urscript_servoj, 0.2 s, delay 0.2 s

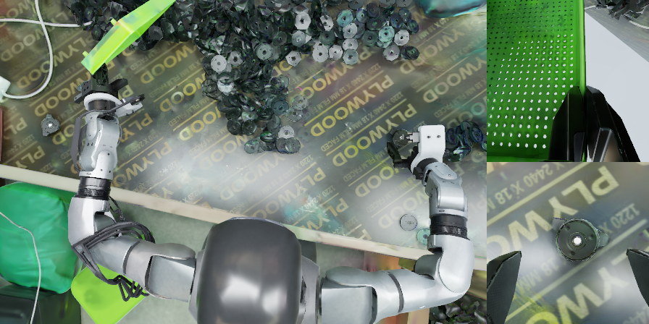R joints -28 -70 21 20 62 34 20, 311 -337 55, 61 9 -79, 14 -99 -1, 80. L joints -23 76 -9 9 75 2 -19, 384 385 208, 92 32 -22, -39 80 -46, 3. Camera 144 13 851, 10 6 -99, 12 -99 -5
servoj([-0.4853, -1.2235, 0.3745, 0.3499, 1.0835, 0.5874, 0.3509]) # right
rq_move(5) # right
servoj([-0.4079, 1.3184, -0.1499, 0.1599, 1.3091, 0.0293, -0.3398]) # left
rq_move(247) # left

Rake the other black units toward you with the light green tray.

rq_move(2) # right
servoj([0.3124, 1.4419, 0.1576, 0.1482, 1.4695, 0.4179, -0.1680]) # left
rq_move(255) # left
